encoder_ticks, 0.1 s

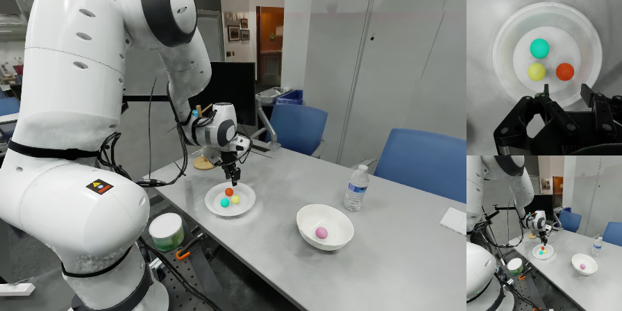R joints 35 28 0 -128 -2 158 40, 448 311 91, 2 1 -100, 6 100 1, 57. Camera 92 -326 625, 44 75 -49, 84 -54 -6
2444,2371,2046,590,2022,3842,2507,57

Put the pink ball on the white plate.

2385,2319,2052,557,2032,3808,2434,57
